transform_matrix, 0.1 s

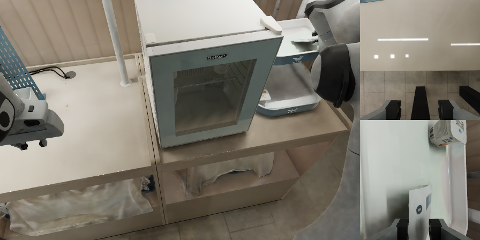R 722 -701 284, 64 -3 -77, 77 -4 64, 20. L 449 334 251, 0 0 -100, 0 -100 0, 39. Camera -3 0 833, 61 -13 -78, -20 -98 0
right matrix: 0.049 0.766 0.641 0.722 0.999 -0.041 -0.027 -0.701 0.005 0.642 -0.767 0.284; gripper: 0.020
left matrix: 1.000 0.004 0.001 0.449 0.004 -1.000 0.004 0.334 0.001 -0.004 -1.000 0.251; gripper: 0.039

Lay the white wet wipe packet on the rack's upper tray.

right matrix: 0.068 0.851 0.521 0.737 0.998 -0.062 -0.028 -0.704 0.008 0.521 -0.853 0.272; gripper: 0.026
left gripper: 0.040
